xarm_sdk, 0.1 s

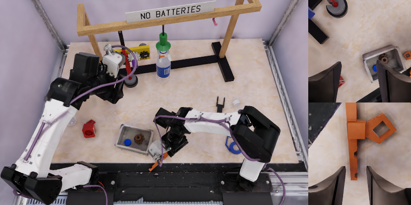R 154 -36 27, -17 20 -97, 74 68 1, 32. L 276 185 279, 58 -39 -71, -56 -83 0, 55. Camera -157 16 960, 49 4 -87, 1 -100 -4
right.set_servo_cartesian([153.9, -35.8, 27.3, 179.6, -15.0, 132.7])
right.set_gripper_position(315)
left.set_servo_cartesian([275.9, 185.4, 279.1, -179.9, -44.6, -34.2])
left.set_gripper_position(534)

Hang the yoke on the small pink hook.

right.set_servo_cartesian([151.0, -40.4, 16.5, 180.6, -14.7, 132.0])
right.set_gripper_position(306)
left.set_gripper_position(530)
